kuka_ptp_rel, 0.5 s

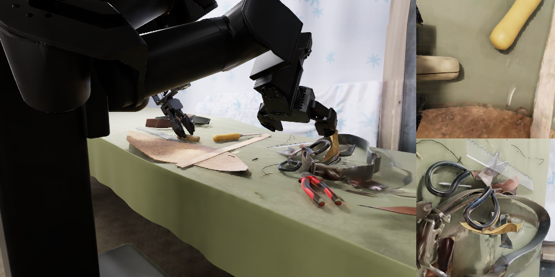R joints 57 -9 -48 -161 -30 48 31, 266 -327 143, 78 23 -58, 28 -96 -1, 82. L joints -11 66 -22 -114 23 39 -50, 408 266 24, 22 -52 -83, -92 -39 0, 50. Camera -345 -668 285, 66 71 -23, 73 -68 0

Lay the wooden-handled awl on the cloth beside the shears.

L: PTP_REL {A1 -0.19, A2 -0.36, A3 -0.31, A4 0.56, A5 -0.35, A6 -0.26, A7 -0.14}
L: GRIP(0.0)
